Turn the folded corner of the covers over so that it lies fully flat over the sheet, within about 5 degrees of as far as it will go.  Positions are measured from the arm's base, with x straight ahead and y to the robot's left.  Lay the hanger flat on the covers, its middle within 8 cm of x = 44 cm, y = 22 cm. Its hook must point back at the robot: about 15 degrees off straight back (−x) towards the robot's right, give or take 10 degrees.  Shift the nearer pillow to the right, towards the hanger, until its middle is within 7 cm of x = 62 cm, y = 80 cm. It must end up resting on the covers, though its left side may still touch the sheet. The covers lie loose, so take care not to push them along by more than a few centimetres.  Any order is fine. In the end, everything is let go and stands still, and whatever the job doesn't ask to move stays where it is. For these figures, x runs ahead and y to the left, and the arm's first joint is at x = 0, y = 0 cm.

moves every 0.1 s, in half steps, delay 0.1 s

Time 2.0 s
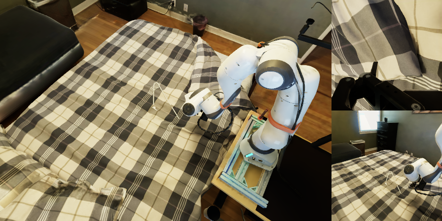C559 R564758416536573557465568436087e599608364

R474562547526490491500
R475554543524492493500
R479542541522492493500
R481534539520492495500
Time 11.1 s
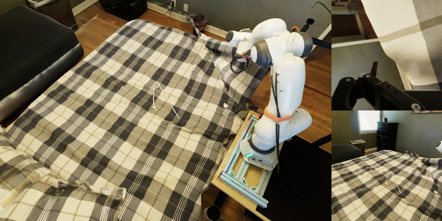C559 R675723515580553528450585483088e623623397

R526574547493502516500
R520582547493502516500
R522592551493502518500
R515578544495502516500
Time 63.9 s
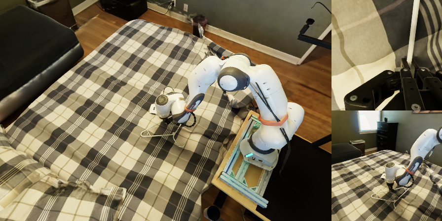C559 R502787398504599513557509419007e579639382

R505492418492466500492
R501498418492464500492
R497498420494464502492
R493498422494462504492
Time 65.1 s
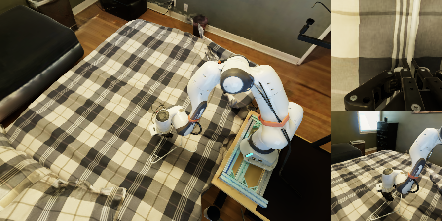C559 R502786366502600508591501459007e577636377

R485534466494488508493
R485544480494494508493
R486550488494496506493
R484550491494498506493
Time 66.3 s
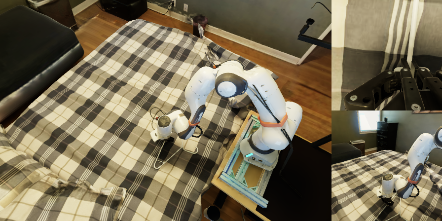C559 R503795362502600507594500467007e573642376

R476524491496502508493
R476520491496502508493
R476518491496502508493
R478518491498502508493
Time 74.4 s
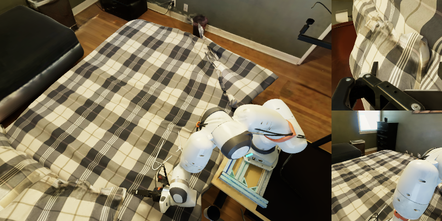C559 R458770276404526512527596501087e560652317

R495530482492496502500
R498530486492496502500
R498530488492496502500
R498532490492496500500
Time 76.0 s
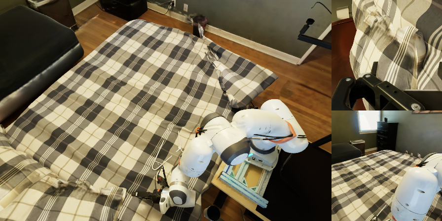C559 R457775274404525509525597498087e560656314

R500494504
R482498491500512498500
R461502479500522496500
R449508470500532494500
R445520462502534492500
R455532465502530492500
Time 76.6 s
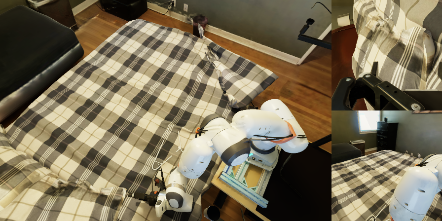C559 R452771272405526516525597494087e560657313

R463544475504528492500
R470550487504524492500
R476546495504520494500
R482546501504516494500
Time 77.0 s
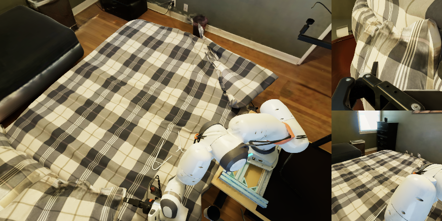C559 R447772267407528525526596491087e559665309

R486544504504512494500
R490544506506510494500
R494544506506510494500
R496544506504508494500
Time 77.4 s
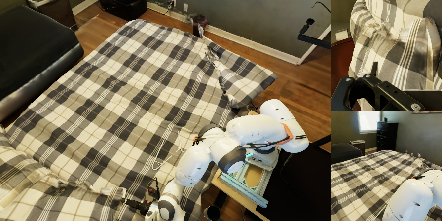C559 R444775266408528527526596490087e559670308

R496544504504508494500
R500538504504508494500
R500532506504508496500
R502528506504508496500
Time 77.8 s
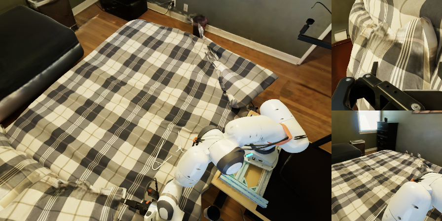C559 R443777266408528527526596490087e559673308

R504526506506508496500
R506524506506508496500
R506524506506506494500
R506522506504506496500
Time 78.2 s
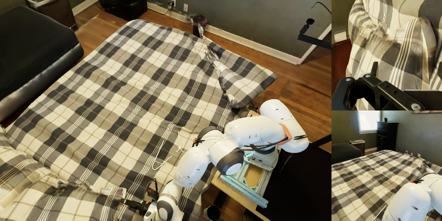C559 R443779266408528528527596491087e559674308

R504514506502506498500
R502506504
hold
R500494502
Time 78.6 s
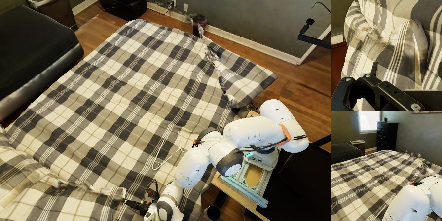C559 R444781267410530530529595491087e559676307

R500494502
R500496502
hold
hold
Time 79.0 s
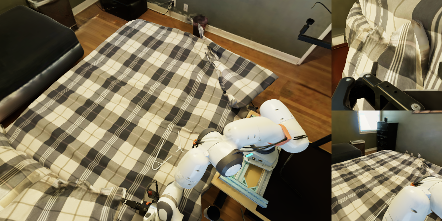C559 R443781267410529531528596491087e559677307

hold
R492502506
R482506513
R473510517
R465516523
R461518523
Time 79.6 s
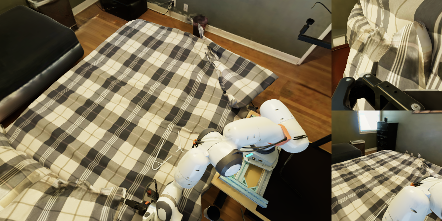C559 R442781268410528532527596491087e559678307

R459520521
R457518517500494498500
R454514515500494498500
R456512513500492498500
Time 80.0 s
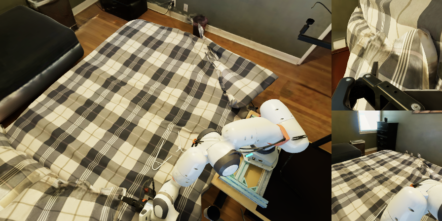C559 R437782272410528534527596491087e559682309

R458510511498492498500
R464510509498492498500
R472508505498492498500
R476508503500492498500
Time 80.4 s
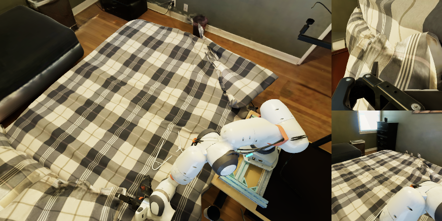C559 R433782274410529534527596491087e559685309

R476508503500492498500
R474508503500492498500
R472508505498492500500e504522498
R476506505498494500500e504518496
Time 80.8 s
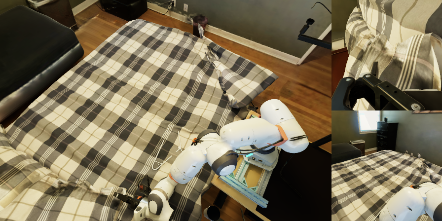C559 R431783275410529533528596491087e559687310

R480504503
R486502500
R488502500
R488502500
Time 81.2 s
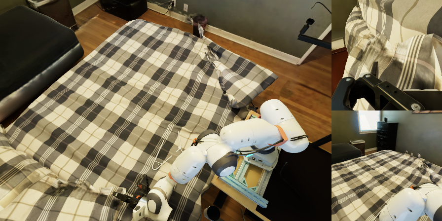C559 R430783275410529533528596491087e560688309

R488502500
R490502500
R492502502
R496502502
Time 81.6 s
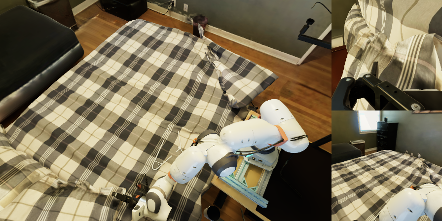C559 R429783275410530531528596491087e560688309

R496502502
R498502502
hold
hold
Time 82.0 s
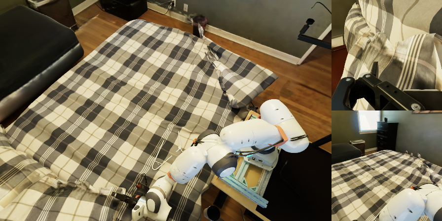C559 R428783275410529531528596491087e560689309

hold
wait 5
R500502502500500500460
R500502502500500500460
R500500504500500500460
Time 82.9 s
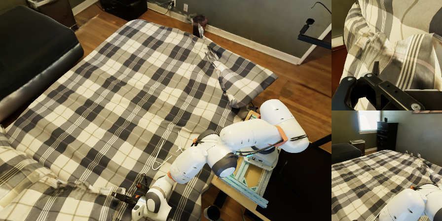C559 R428784275410530531528595491079e560689309

R496492502500500502460
R494484498500500502460
R494482496500500502460
R494482496500500502460
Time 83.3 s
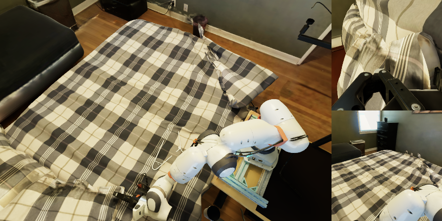C559 R429786276410530531529595491055e560690309

R494482496500500502460
R496484496500500502460
R498488496
R500492496
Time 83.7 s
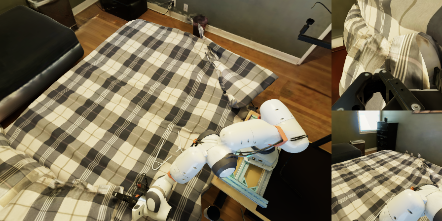C559 R428784276410529531528596491055e560690309

R502494498
R502496498
hold
R504500500
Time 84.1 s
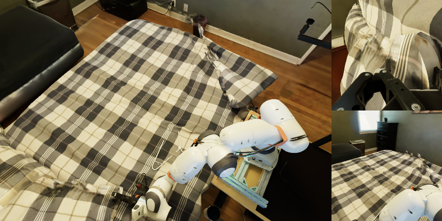C559 R428783275409529531527596491054e560690309

R504500502
R504502502
R504502502
R504502502
R504502502
R504502502
R504502502
R504504502
R504504504
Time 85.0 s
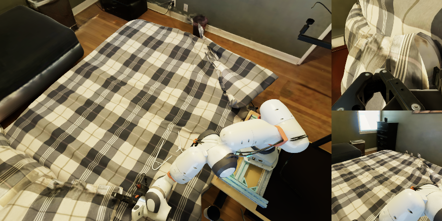C559 R428783275409529531527596491054e560689309

R504504504
R502506504
R502506504
R502506502
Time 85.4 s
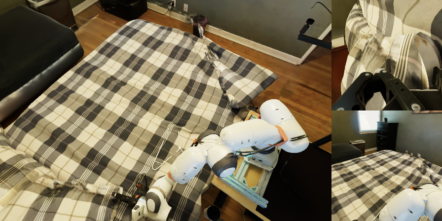C559 R428783275409529531527596491054e560689309

R502504502
R502504500
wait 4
R500480502504498496490
R502460506508498494490
R504440510512498492490
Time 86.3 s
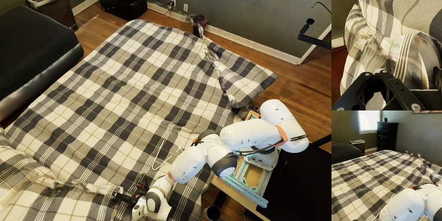C559 R428783276410529531528596491054e560688309

R506426514514498492490
R513420518516498489490
R521422523516500487490
R531434535514500490490
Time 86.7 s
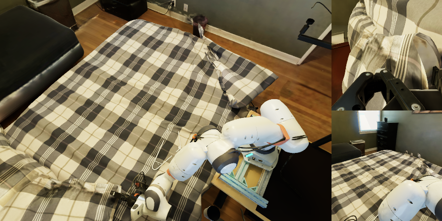C559 R428774277409529530530595497053e558678311

R539446545512500490490
R541464545508500492490
R535476541506500494490
R529484531
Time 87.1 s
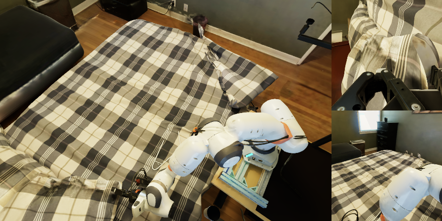C559 R432768281410532531534594503051e558667314

R523488523
R517488517
R515488516
R508488514
